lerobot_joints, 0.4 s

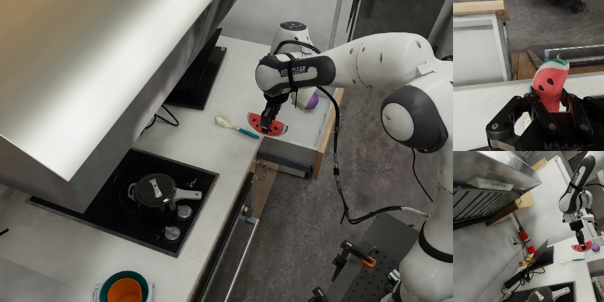R joints -23 18 1 -109 9 128 -39, 588 -210 284, 5 11 -99, -21 97 10, 45. Camera 113 606 1243, 40 -51 -76, -79 -62 0
{"j1.pos": -23.1, "j2.pos": 18.5, "j3.pos": 1.2, "j4.pos": -108.8, "j5.pos": 8.6, "j6.pos": 127.7, "j7.pos": -39.0, "grip.pos": 51}

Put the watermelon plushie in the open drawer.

{"j1.pos": -32.4, "j2.pos": 25.0, "j3.pos": -1.9, "j4.pos": -97.9, "j5.pos": 11.2, "j6.pos": 122.9, "j7.pos": -55.2, "grip.pos": 5}
